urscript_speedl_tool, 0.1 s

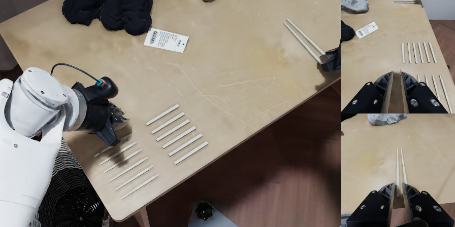R 363 783 546, -29 82 49, 87 0 50, 17. L -105 765 381, 47 82 32, 56 0 -83, 17. Camera 820, 0 89 46, 100 0 0

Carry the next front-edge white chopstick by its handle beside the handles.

speedl(in_tool([-0.007, -0.002, 0.008, 0.00, 0.00, 0.00]), a=5) # right
rq_move(205) # right
speedl(in_tool([0.000, 0.000, 0.000, 0.00, 0.00, 0.00]), a=5) # left
rq_move(203) # left
